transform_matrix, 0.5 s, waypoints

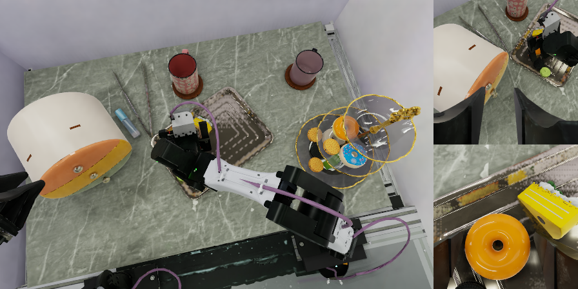R 385 54 28, 82 1 -57, 2 -100 0, 85. L 251 294 375, 76 -49 -42, -54 -84 0, 34. Camera 148 3 761, 25 -5 -97, -20 -98 0
right matrix: 0.569 0.017 0.822 0.385 0.008 -1.000 0.015 0.054 0.822 -0.002 -0.569 0.028; gripper: 0.085
left matrix: 0.353 -0.539 0.765 0.251 -0.227 -0.843 -0.489 0.294 0.908 -0.001 -0.420 0.375; gripper: 0.034

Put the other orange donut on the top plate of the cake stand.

right matrix: 0.574 0.019 0.819 0.384 0.010 -1.000 0.016 0.054 0.819 -0.001 -0.574 0.026; gripper: 0.067
left matrix: 0.357 -0.540 0.762 0.251 -0.224 -0.842 -0.491 0.295 0.907 0.005 -0.422 0.375
